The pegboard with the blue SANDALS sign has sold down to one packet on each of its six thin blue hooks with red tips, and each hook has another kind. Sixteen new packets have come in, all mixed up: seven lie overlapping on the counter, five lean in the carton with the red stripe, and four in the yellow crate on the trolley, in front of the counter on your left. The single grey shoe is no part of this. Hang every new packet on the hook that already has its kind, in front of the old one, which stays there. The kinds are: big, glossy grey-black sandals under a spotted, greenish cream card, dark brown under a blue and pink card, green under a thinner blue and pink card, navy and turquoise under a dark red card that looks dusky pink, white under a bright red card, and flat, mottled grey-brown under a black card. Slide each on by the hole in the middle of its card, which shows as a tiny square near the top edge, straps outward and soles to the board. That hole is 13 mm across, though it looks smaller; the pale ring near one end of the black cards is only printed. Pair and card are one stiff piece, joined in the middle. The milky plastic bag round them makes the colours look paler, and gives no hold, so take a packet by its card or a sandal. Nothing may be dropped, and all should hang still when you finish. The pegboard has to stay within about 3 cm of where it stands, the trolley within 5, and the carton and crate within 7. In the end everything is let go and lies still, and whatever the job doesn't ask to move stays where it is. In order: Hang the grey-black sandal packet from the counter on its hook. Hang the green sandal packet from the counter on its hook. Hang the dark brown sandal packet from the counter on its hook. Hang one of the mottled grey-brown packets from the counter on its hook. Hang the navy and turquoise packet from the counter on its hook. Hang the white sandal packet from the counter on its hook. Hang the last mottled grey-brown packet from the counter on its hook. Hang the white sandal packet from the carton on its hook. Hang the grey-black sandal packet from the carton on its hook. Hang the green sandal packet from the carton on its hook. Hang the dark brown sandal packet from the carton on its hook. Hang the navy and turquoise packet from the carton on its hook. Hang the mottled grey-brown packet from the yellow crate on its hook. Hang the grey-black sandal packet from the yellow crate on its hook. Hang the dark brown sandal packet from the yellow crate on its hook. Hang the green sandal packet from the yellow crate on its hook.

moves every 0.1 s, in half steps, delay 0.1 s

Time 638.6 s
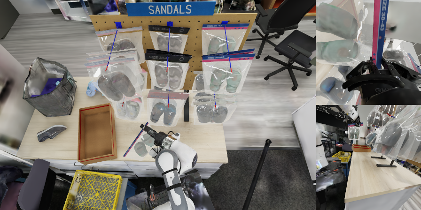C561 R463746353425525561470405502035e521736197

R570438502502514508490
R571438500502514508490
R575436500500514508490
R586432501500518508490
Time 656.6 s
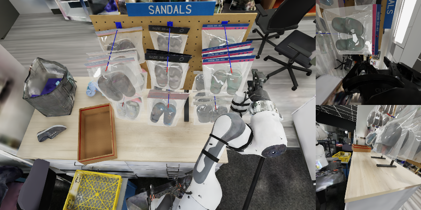C561 R589662372512519597498402520059e509717241

R486522427
R487522437499494498500
R488522445499494498500
R492522452
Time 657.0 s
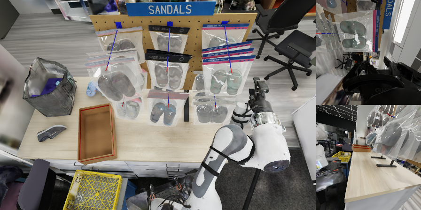C561 R588662362512518598498402519059e507717232

R494522458
R495522468
R496520472
R496520474
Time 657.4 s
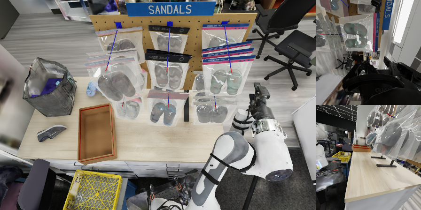C561 R587663356511518598498402519059e505718228

R499518475
R498518473
R498518478
R499518484
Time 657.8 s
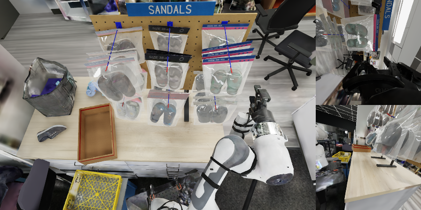C561 R587663353511518598498402519059e505719226

R499518490
R500516494
R501516496
R501516496
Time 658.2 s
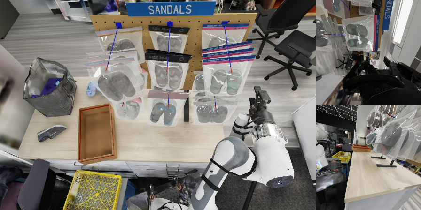C561 R586663352511518598498402519059e504719225

R501514496
R500508494
R501504496
hold
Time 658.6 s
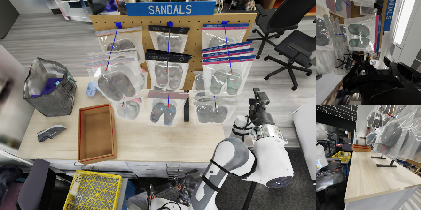C561 R586665352510519598496402520059e504719224

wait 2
R502496501
R501496502
R501496502
R499496502
R499496502
R499496504
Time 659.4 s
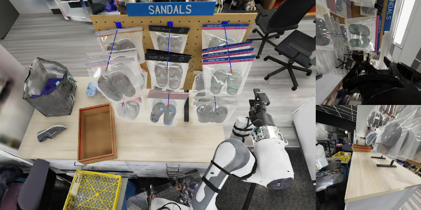C561 R586665351510519598496402519059e504719223

R501496504
R501498502
hold
hold
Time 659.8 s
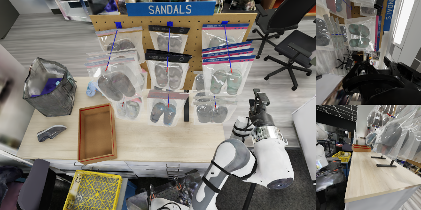C561 R586665351510519598496402519059e504719223

hold
hold
hold
hold
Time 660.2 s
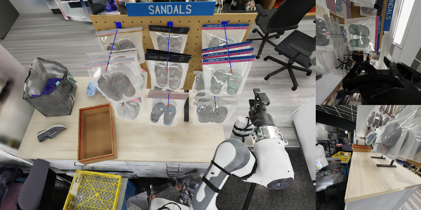C561 R586665352510519598496402519059e504719223

hold
hold
hold
hold
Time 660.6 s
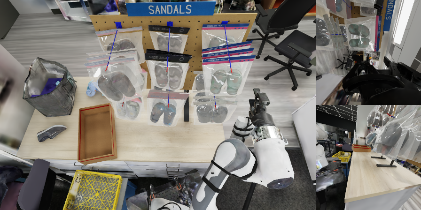C561 R586665352510519598496402519059e504719223

done
